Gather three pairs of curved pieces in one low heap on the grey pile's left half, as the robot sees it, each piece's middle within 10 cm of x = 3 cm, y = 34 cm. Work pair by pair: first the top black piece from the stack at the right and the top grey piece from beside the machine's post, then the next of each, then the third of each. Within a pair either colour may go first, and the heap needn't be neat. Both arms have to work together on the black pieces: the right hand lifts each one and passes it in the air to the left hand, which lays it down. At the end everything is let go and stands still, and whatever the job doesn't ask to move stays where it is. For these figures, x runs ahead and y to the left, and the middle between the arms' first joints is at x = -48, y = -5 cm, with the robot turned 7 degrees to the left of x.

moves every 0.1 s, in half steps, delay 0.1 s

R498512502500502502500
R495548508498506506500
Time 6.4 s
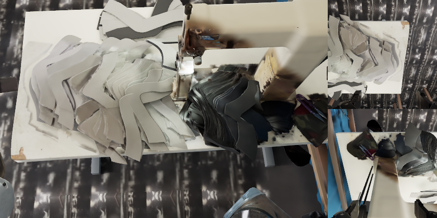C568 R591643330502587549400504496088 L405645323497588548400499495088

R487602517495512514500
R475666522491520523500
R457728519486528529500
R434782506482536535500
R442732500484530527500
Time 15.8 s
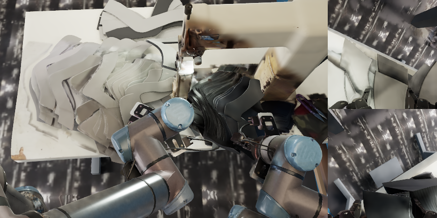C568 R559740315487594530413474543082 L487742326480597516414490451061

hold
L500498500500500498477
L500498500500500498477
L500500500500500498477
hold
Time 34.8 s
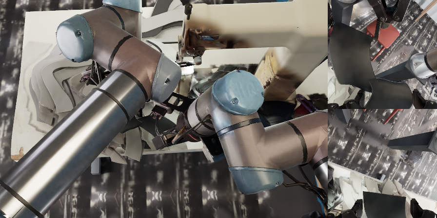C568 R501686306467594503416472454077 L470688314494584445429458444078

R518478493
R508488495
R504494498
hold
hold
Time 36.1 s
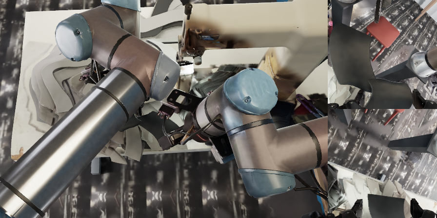C568 R503683305466594504416472454077 L469689316495584446427460445077

L433564617510524471490
L415576636512530467490
L393588649514534463490
L372598657518536463490
L350606660520540463490
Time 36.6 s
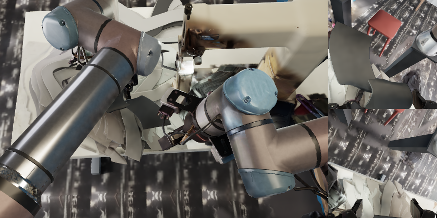C568 R503683305466594504416472454077 L459699333501587450415474453077

L332612655522540463490
L317616646522542465490
L355590608516532475490
L350588596517532477490
L347588586517532479490
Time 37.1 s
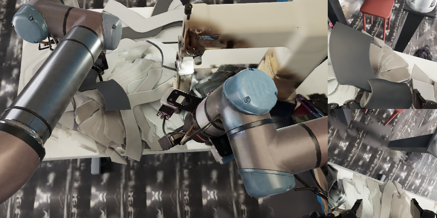C568 R503683305467594504416472454077 L435714355509590458405495470077

L337590581519532481490
L336590573519532481490
L346582560517530485490
L369570547513524487490
L402552532509518491490
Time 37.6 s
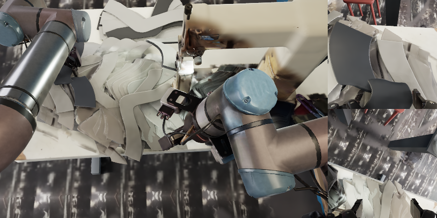C568 R503683305467594504416472454077 L412727367512593465401507485077

L435534520506512496490
L463520512504508498490
L480510505
L490506503
L494502502
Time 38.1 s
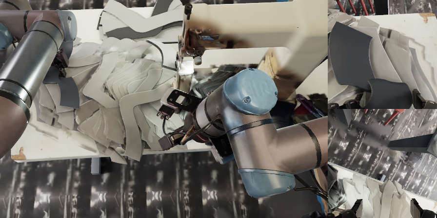C568 R503683305467594504416472454077 L403732370512594467401510492077

hold
hold
hold
hold
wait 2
L502500500500498500514
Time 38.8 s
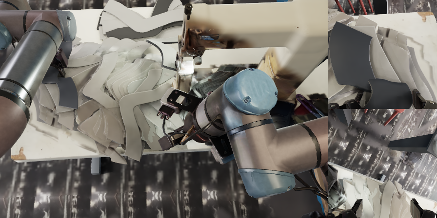C568 R503683305467594504416472454077 L402733370512594467401510493077

L502498500500498500511
L502498500500498500511
L502496500500500500511
L500492500500500500507
L500488502
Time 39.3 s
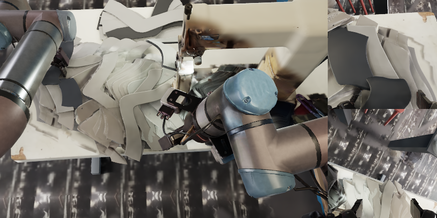C568 R503683305467594504416472454077 L402733370512594467401510492088

L500476504504500500500
L501466508506500502500
L508440505514500505500
L516418501519500509500
L537398482527498512472
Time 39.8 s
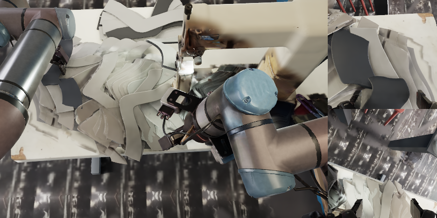C568 R503683305467594504416472454077 L402729371512595470401510492088

L556384464533498516472
L576382443537498518472
L590384428541498519490
L576412437533498516487
L557438450525498510500
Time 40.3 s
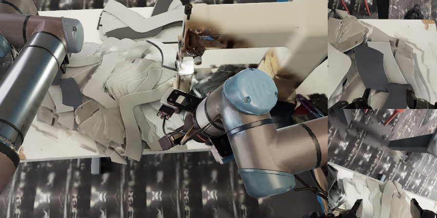C568 R503683305467594504416472454077 L411712365504599486400503492060

L538462465516500507500
L525478476510500503500
L517486485506500504500
L511490487
L509492489
